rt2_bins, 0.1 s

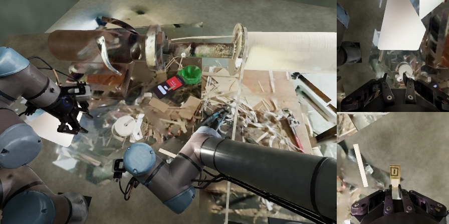R 179 137 30, 8 15 -99, -90 43 0, 23. L 292 340 189, 0 -17 -98, 100 -2 0, 51. Camera 56 -22 759, 47 12 -87, 12 -99 -7

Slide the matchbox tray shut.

0 127 126 128 127 131 106 72 128 128 128 128 128 128 106
